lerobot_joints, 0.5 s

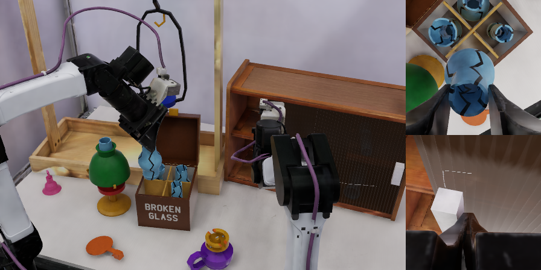R joints 22 101 53 37 14 1, 486 -149 163, 97 14 -20, 15 -99 2, 0. L joints -34 85 88 -57 -1 0, 293 110 248, 48 -32 -82, -55 -83 0, 33. Camera -545 -301 884, 79 26 -55, 31 -95 0
{"right_j1.pos": 21.7, "right_j2.pos": 101.5, "right_j3.pos": 53.2, "right_j4.pos": 37.2, "right_j5.pos": 13.7, "right_j6.pos": 0.9, "right_grip.pos": 0, "left_j1.pos": -34.2, "left_j2.pos": 85.2, "left_j3.pos": 88.0, "left_j4.pos": -57.4, "left_j5.pos": -0.5, "left_j6.pos": -0.3, "left_grip.pos": 39}

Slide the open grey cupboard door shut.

{"right_j1.pos": 29.9, "right_j2.pos": 108.0, "right_j3.pos": 62.4, "right_j4.pos": 35.8, "right_j5.pos": 19.2, "right_j6.pos": 2.7, "right_grip.pos": 0, "left_j1.pos": -34.2, "left_j2.pos": 85.2, "left_j3.pos": 88.0, "left_j4.pos": -57.4, "left_j5.pos": -0.5, "left_j6.pos": -0.3, "left_grip.pos": 12}
